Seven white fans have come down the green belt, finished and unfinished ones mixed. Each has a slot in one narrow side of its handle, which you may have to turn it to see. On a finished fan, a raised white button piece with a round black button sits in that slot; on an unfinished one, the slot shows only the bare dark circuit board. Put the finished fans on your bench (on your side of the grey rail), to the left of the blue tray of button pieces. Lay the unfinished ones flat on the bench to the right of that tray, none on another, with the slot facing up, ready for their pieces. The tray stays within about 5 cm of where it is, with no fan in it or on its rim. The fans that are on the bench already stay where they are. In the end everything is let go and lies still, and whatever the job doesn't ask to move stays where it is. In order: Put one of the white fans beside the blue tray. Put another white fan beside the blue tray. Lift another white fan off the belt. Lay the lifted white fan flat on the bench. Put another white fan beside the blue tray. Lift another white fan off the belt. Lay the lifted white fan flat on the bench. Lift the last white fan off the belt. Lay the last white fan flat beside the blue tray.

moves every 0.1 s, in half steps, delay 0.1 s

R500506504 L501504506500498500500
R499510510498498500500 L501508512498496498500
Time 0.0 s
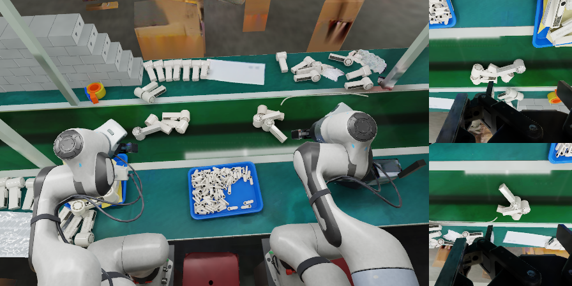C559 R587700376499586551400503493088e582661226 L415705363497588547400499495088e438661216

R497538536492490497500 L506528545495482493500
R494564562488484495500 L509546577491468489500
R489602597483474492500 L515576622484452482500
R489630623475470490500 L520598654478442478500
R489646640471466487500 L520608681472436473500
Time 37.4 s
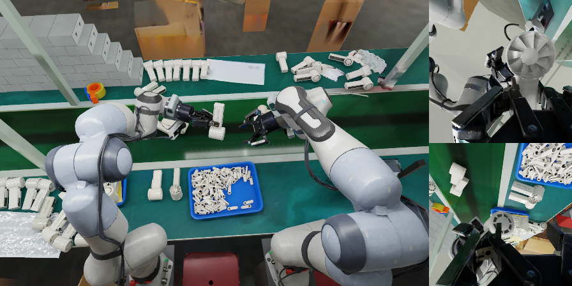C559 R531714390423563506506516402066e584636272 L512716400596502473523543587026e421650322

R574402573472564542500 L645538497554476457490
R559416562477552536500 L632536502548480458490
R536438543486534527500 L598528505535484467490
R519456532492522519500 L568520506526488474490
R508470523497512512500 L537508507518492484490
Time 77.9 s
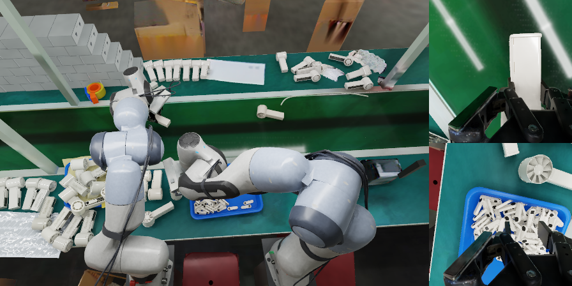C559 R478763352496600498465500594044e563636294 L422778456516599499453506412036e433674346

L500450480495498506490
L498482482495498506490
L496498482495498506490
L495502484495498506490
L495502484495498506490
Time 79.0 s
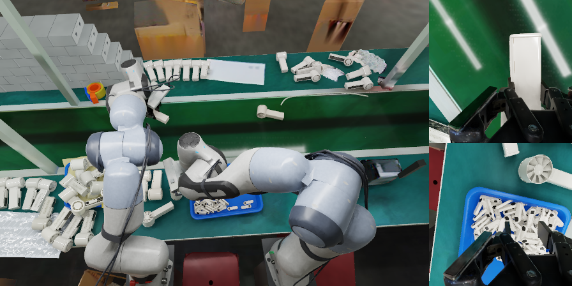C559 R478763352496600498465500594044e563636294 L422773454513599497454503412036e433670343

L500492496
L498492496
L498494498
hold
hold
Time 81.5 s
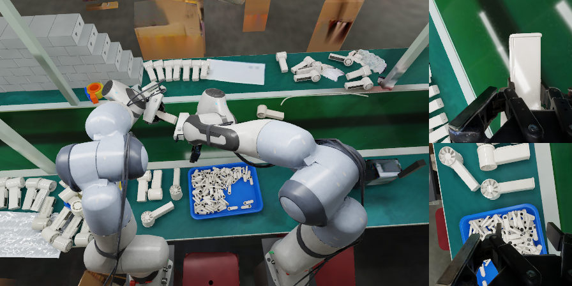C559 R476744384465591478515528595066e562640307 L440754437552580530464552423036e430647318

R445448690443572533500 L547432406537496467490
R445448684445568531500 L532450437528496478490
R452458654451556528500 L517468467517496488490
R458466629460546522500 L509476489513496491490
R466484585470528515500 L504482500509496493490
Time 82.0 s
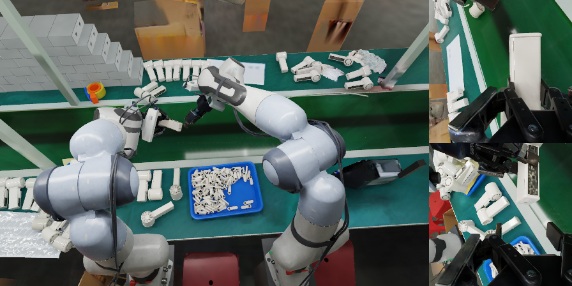C559 R470732415438575475544559568066e559648325 L447747423561567541472567431036e430638301

R473494554481516510500 L501484506509496495490
R477502528487506507500 L499484506507496495490
R482506516491502505500 L499484506507496495490
R485508511492500503500 L500486504507496495490
R487510509492500503500 L500488502504498496490
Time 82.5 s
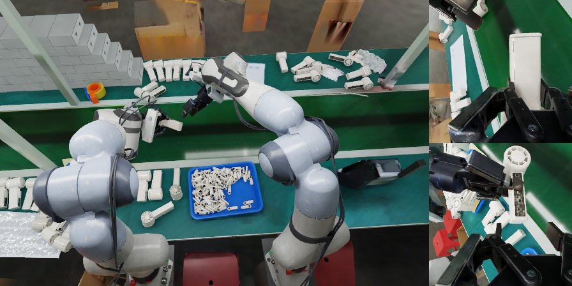C559 R468730421434571476546564562066e558651331 L447746424562565544475569433036e430638300

R487512509492500503500 L500492498
R489512509494500503500 L502496496
R489512511494500503500 L502498498
R493510509
R497506506
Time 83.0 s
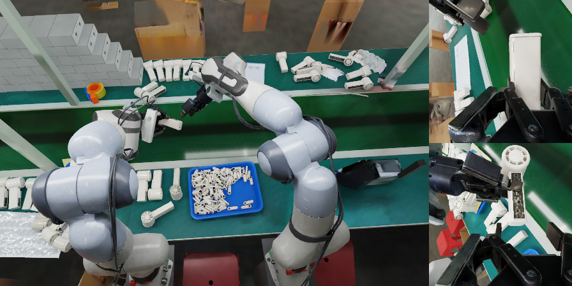C559 R467731421434570474546566560066e557653332 L447745424563564545476570433036e430638299

hold
R502496500
R502492496
R502494496
R503496494
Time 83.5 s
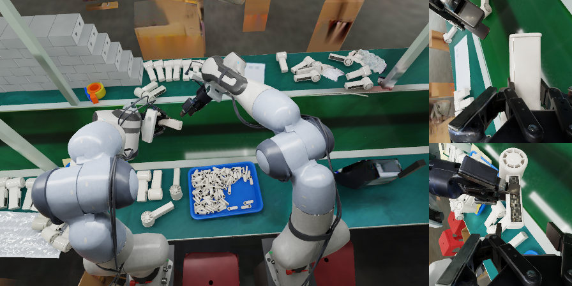C559 R466732422433569473545567559066e557654334 L447745424563564545476570433036e430638299

R503498494
R503498494
R503498494
R503498494
R503500494
R503500494
R503502494
R502502496
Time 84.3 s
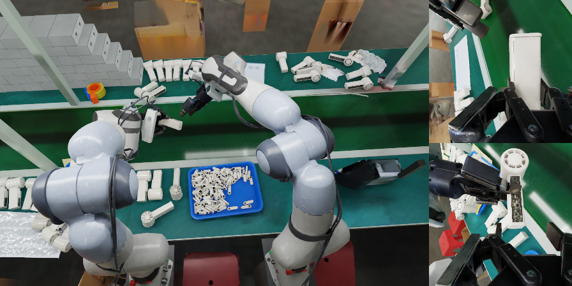C559 R467731422433569473545567559066e557654334 L447745424563564545476570433036e430638299

hold
hold
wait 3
R494506503498500498500
R488512503496502498500
R474526496494498497500
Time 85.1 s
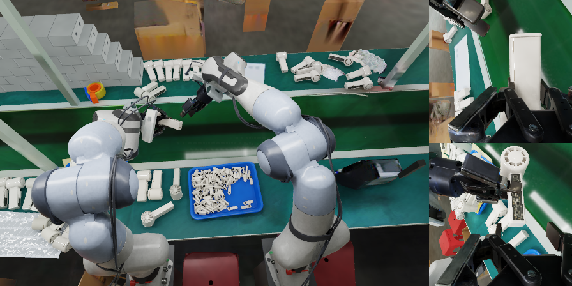C559 R467731421433569473546567558066e557654334 L447745424563564545476570433036e430638299

R461540488492494497500
R449554481492492497500
R442562479492490497500
R444558481492492497500
R449552485494492499500
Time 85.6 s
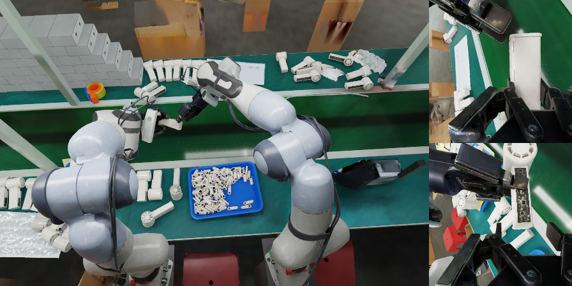C559 R462737416435568468544569557066e555655335 L447745424563564545476570433036e430638299

R462536497496494500500
R471522507
R481512514
R484506517
R485506515502500500460
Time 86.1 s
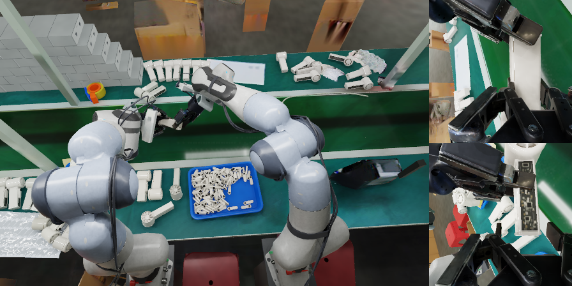C559 R458742413436568464543571556066e553658337 L447745424563564545476570433036e430638299

R485508513502500500460
R485508513500500500460
R485508513500500500460
R487508511500500500467
R491506507500500500474
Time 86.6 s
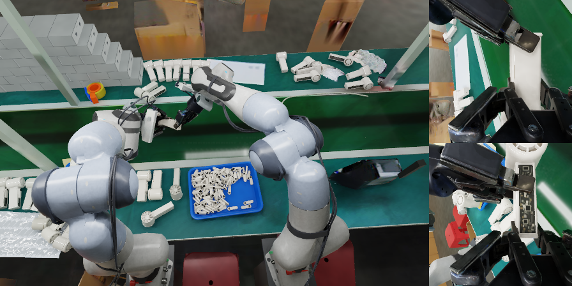C559 R456743414436568464543571557026e552659338 L446745424562564545476570433036e430638300

R495504506500500498474 L506496499
R498502504500500498474 L508496497
L511494495
L511494495
L512496495
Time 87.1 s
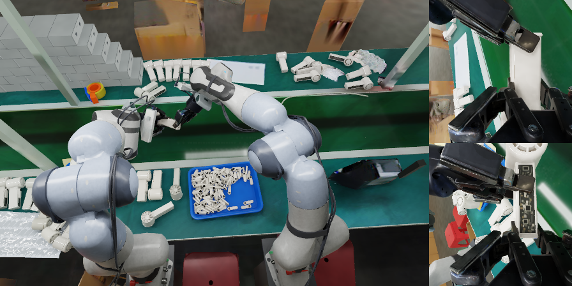C559 R456743415436567464542571557026e552660338 L445746425562564545476570433036e430638300

L513496493
L513496493500502500520
L511496493500502500520
L507490489500502500520
R502504500 L499486486500502500513
R514508505 L474472476
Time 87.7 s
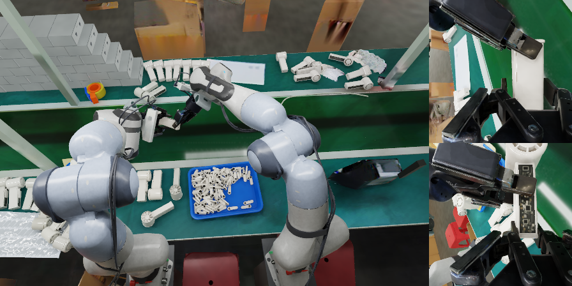C559 R455744415436567464543571556026e551660339 L447745425563564544475570433055e430638300

R525514510 L455458466
R549524516504494500490 L432440452
R571536518506488503490 L417430436
R608542502511466511490 L418430432
R636540480516448518490 L428440429
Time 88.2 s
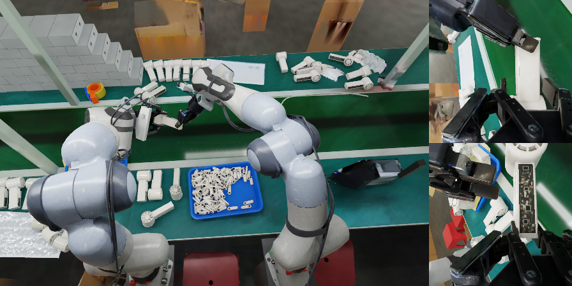C559 R461749418436568463540570559026e553662341 L440736422563563545475572435055e429637294

R670534461522430526490 L451464439
R689530449525418530490 L470486451494498501500
R700528438527412533490 L481502462494498501500
R701528434529410535490 L485508468494498503500
R697528430529408535490 L482510472494498503500
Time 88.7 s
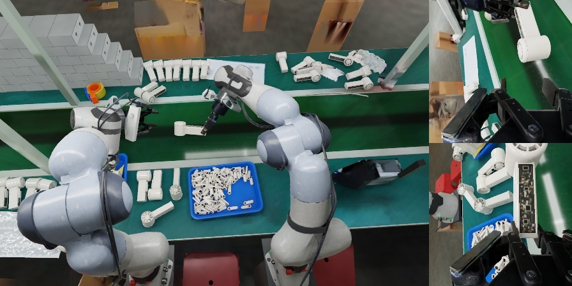C559 R490756414446566447501563578026e561664346 L436730418564562546476572435055e429635288

R695528427529406535490 L482506472494498503500
R695528427527406535490 L484504476
R696526425527406537490 L488498481
R696522423525408536490 L495496488
R698518420525408536490 L501496494
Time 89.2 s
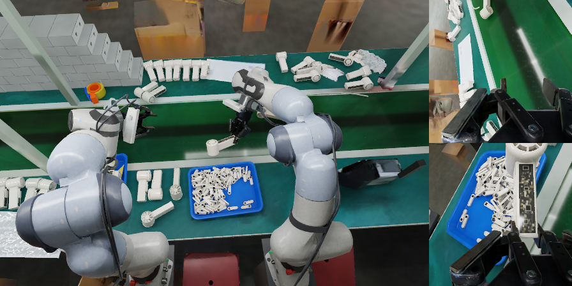C559 R530766406470570435439539569026e569663346 L433732414562564545476570433055e429635286

R700514416525408534490
R699512414527408535490 L504502502
R695516413527408535490 L502504504
R691518409527408535490 L502504504
R669532413523420532490 L499504506
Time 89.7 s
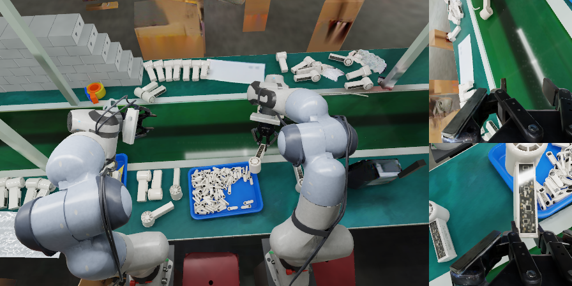C559 R566774399493578437405514527026e576657342 L434731414562564545476570433055e429635284

R646546417520430528490 L499504506
R603562427512448519490 L497504506
R570576436507462513490 L497504506
R537576447503476508490 L497504506
R520574456499484506490 L497504506
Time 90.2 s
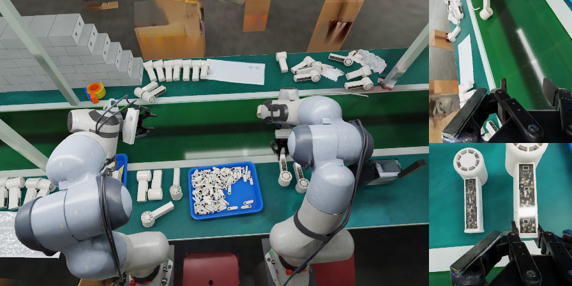C559 R584785392501584445400502500026e580653337 L434731414562564545476570433055e429635285

R515560463498490504490 L499504506
R515546467496492502490 L499502506
R517526469496492502490 L499502506
R517510471496492502490 L499502506
R516498473498492502490 L497500506
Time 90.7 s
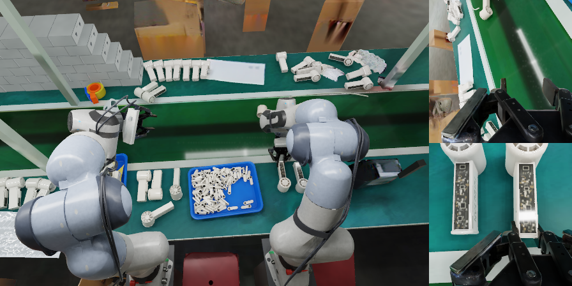C559 R584797390502584445400500498026e581656341 L434732414562564545476570433055e429635285

R516492475498492502490 L497498506
R516492475498492502490 L498498504
R516492475498492502490
R516492475498492502490
R514492475498494502490
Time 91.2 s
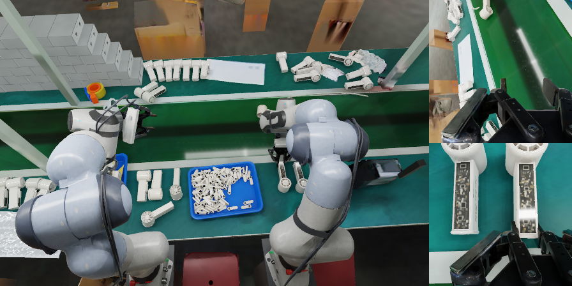C559 R585797390502584445400500496026e581657341 L434731414562564545476570433055e429635285

R510492479
R508490483
R503490490
R500492496
R498494502
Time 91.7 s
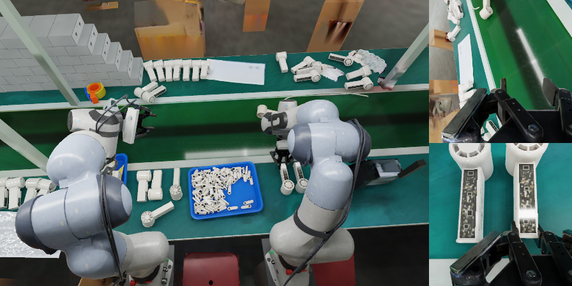C559 R587796387503583444400499494026e581656340 L433731414562564545476570433055e429635285

R498498504
R498502504
R498504502
R498504502
R498504502
R498504502
R498504502
R498504502
R498504502
R498504502
R498504502
R498504502
R498504502
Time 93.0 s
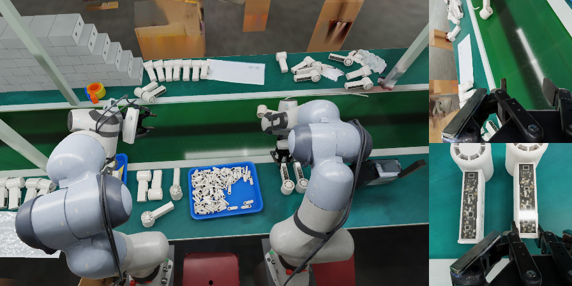C559 R587796387503583445400499494026e581655339 L433731414562564545476570433055e429635285

R498502502
R498500504
R498500504
R498498504
hold
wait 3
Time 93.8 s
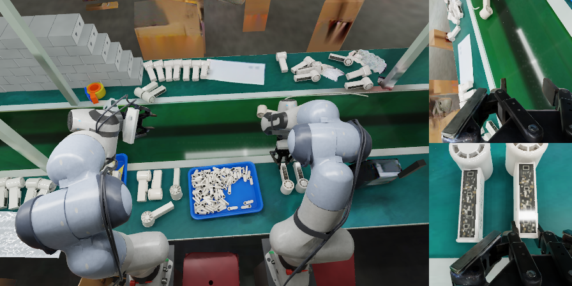C559 R587796387503583445400499494026e581655339 L434731414562564545476570433055e429635285

hold
hold
R500500498498502498518
R500500498498502498518
R500490500500500500518
R502484502500500500510
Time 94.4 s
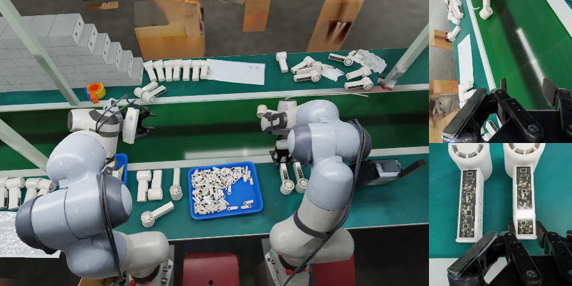C559 R586796387503583445400500494044e581655339 L434731414562564545476570433055e429635285

R502462504
R501440506
R500412522504494502500
R497392536508488505500
R493394576517466512500
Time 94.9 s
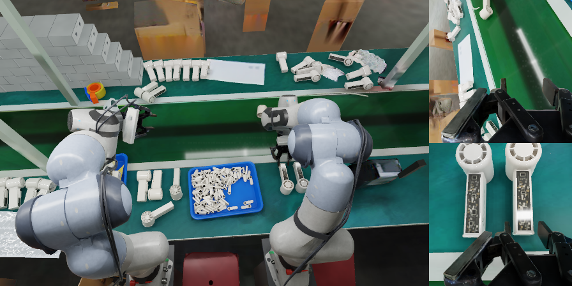C559 R586789390503583444400500494044e581654338 L434731414562564545476570433055e429635285

R490404610524448518500
R491438644532430523500
R491468666536420525500
R492494680540414526534
R493510688542410528534
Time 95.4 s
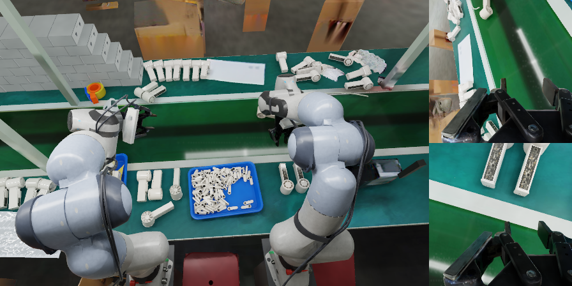C559 R583774413509592463409492460045e580651335 L433731414562564545476570433055e429635285

R492518694540410528532
R496520696540410528519
R498518699540410528507
R498514699542412528500
R498512679538422526500
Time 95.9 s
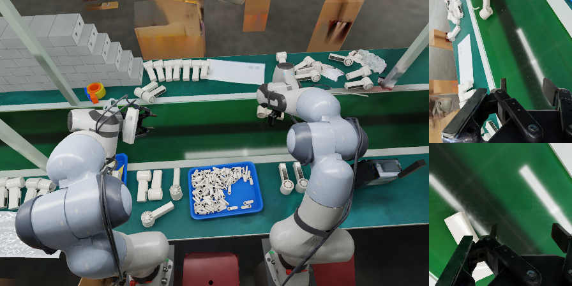C559 R580775451503600495451497413078e582660344 L433731414562564545476570433055e429635285

R495510660534432523500
R495508618524450518500
R492506586517464516500
R493504554511480511500
R493500533507488509500
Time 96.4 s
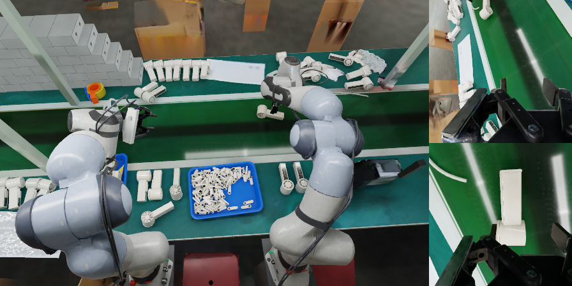C559 R579777471494599508480507402078e588670352 L433731414562564545476570433055e429635285

R494498518505494509500
R495498512503496508500
R497498508503496506500
R497500508503496506500
R499500506503498506500
